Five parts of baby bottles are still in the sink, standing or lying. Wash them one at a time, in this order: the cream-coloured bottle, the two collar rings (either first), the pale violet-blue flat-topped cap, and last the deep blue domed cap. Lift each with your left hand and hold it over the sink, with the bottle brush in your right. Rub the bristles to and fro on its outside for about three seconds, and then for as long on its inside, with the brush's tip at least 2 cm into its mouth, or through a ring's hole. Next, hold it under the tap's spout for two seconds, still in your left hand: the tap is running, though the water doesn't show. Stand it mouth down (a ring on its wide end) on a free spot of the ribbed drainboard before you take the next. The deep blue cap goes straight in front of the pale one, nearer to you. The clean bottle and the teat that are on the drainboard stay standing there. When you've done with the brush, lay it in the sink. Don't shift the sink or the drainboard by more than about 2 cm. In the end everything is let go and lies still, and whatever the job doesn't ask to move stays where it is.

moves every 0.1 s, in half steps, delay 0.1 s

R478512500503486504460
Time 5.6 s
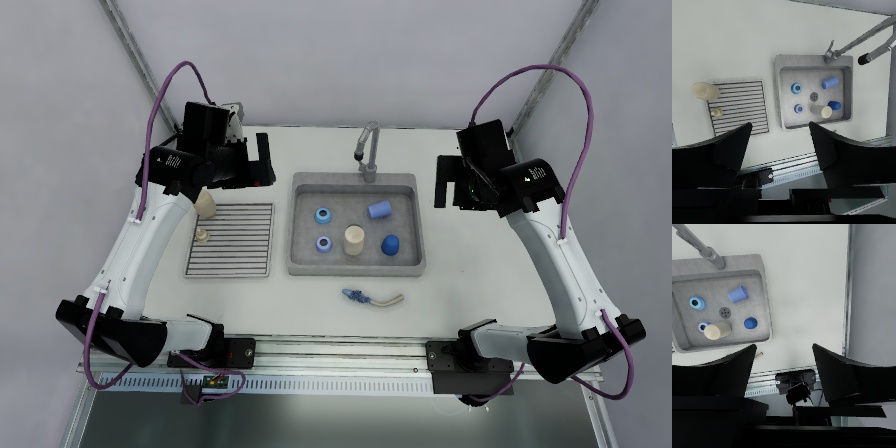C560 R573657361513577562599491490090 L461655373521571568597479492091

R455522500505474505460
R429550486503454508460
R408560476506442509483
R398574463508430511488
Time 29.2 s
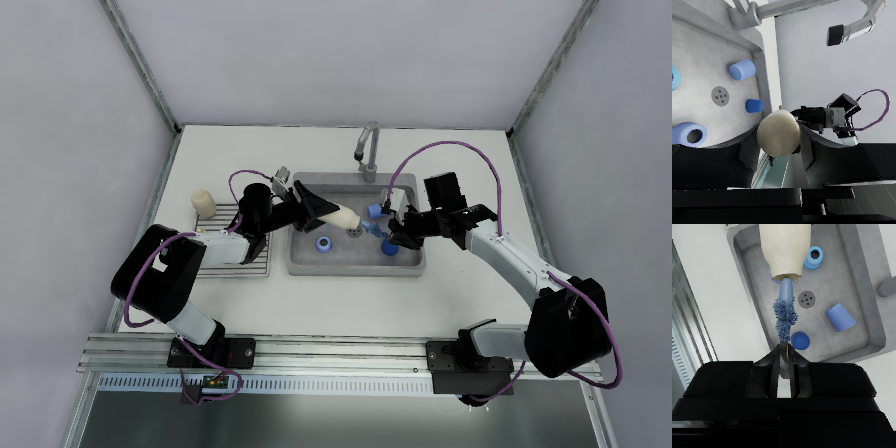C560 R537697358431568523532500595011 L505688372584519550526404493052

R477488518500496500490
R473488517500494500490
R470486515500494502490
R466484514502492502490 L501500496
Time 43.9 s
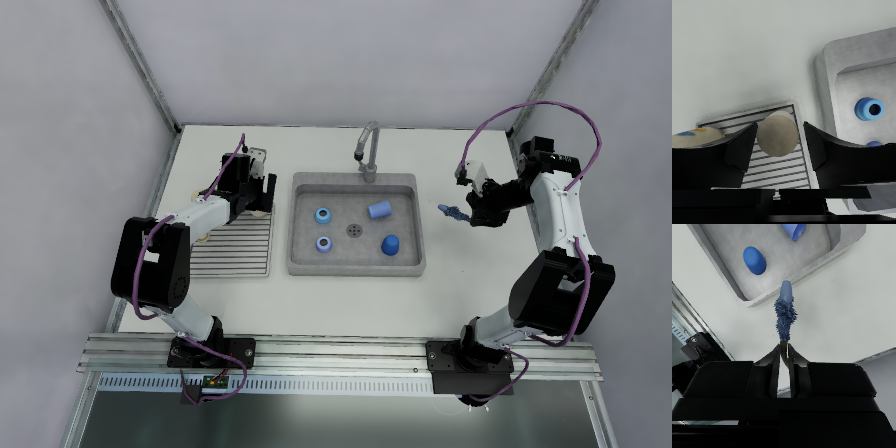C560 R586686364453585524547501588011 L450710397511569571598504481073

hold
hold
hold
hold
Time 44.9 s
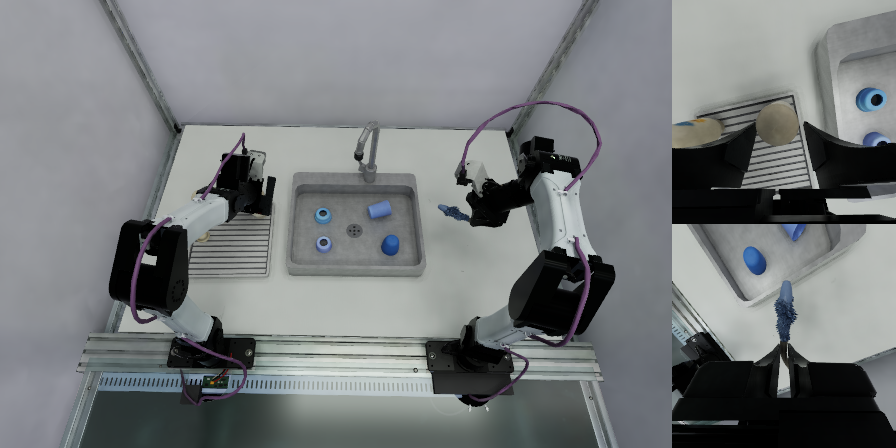C560 R586686364453585524547501588011 L450709393510574567598504481073

L546396474513508496495
L583448451506520497500
L610490432498528500500
L628522419491538504500
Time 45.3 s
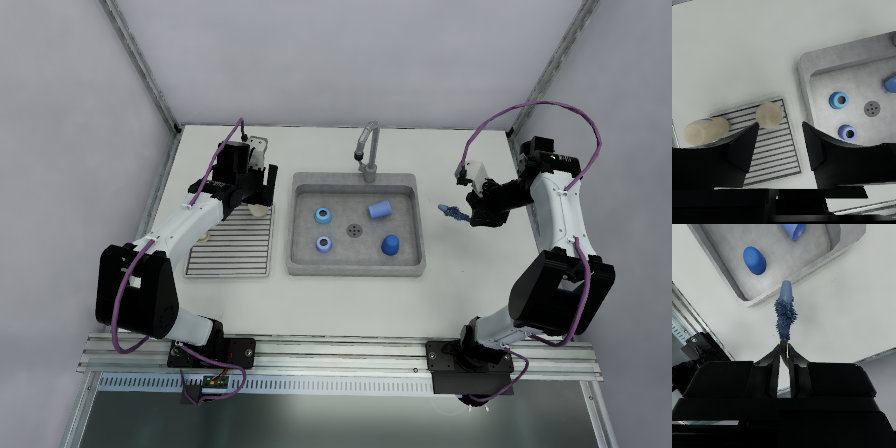C560 R586686364453585524547501588011 L457694390516568571597502476069

L634546407485544507500
L627564404481546509500
L626572407480548512500
L614586421480544514500
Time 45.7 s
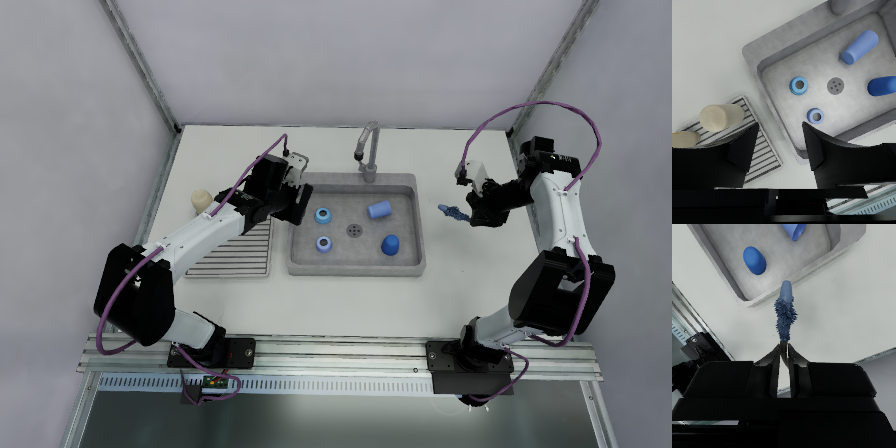C560 R586686364453585524547501588011 L482697377533572561587502451069

L602596431480540514500
L567586454484528513500
L543572470489518508500
L524540488496510503500
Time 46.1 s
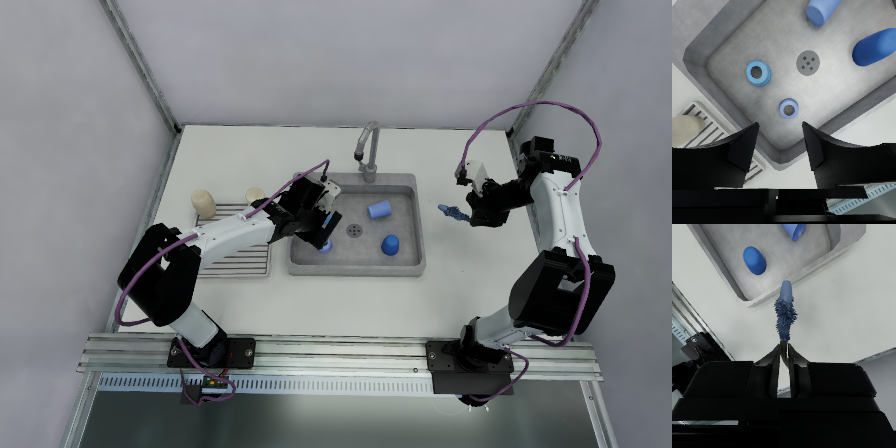C560 R586686364453585524547501588011 L494711368535581546578502438069

L515520493500508500500
L511508494502506498500
L509508492502506500500
L509508492500506500500
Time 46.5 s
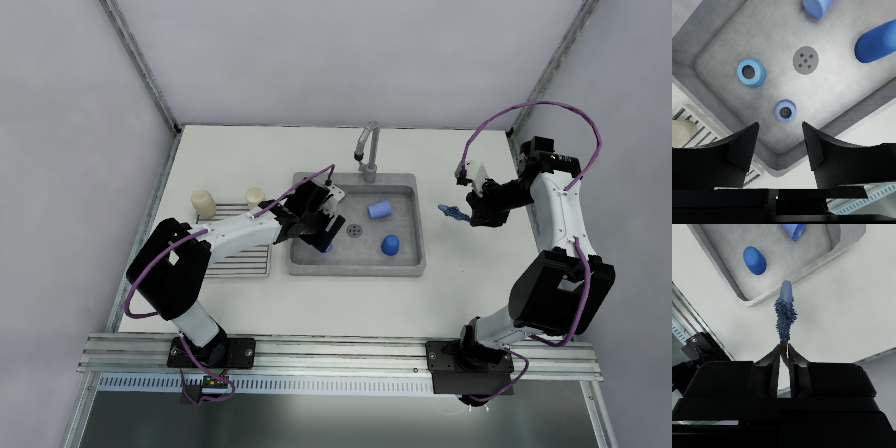C560 R586686364453585524547501588011 L494713369535581546578502437069

L507508493500506500500
L506510491500506500500
L505510491
L501510492
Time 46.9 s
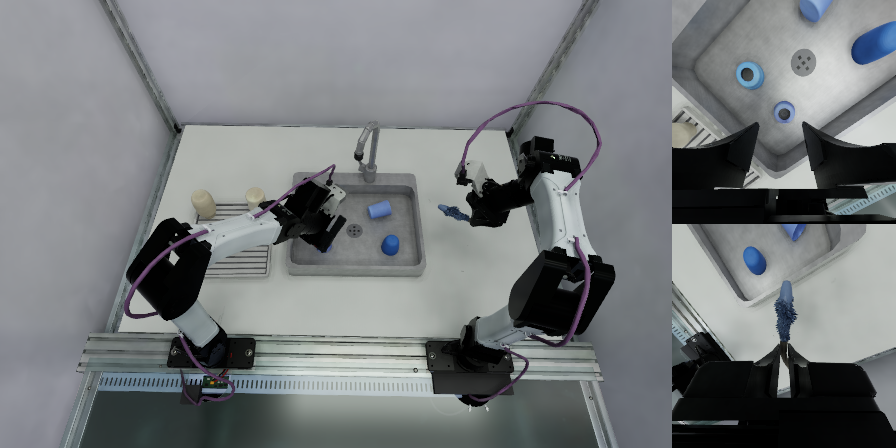C560 R586686364453585524547501588011 L495713369537581546577502436069

L499506494
L498504498
hold
hold
